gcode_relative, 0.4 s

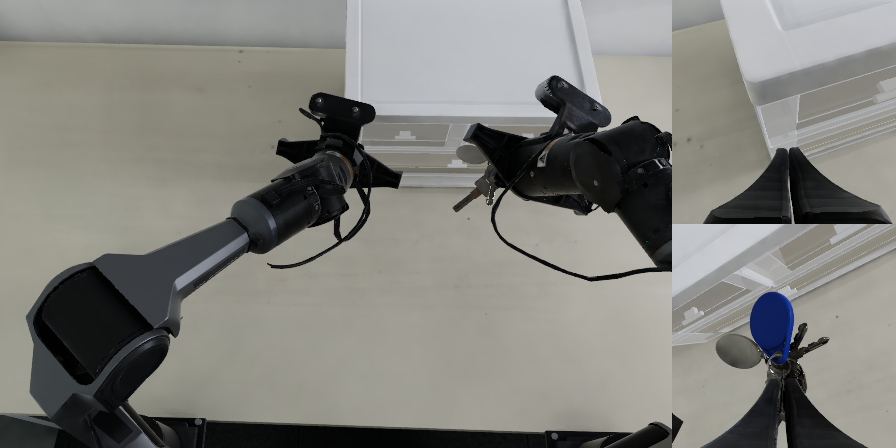R 323 -141 258, 43 21 -88, -36 -85 -38, 2. L 394 47 183, 68 -17 -72, -26 -97 -2, 0. Camera -49 46 897, 42 2 -91, 4 -100 -1

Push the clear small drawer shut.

T1 G91 G1 X-1.0 Y24.9 Z-44.0 A1.0 B0.9 C-0.4 S0.0
T2 G91 G1 X-20.7 Y46.1 Z27.8 A-1.4 B-1.4 C-0.4 S54.8
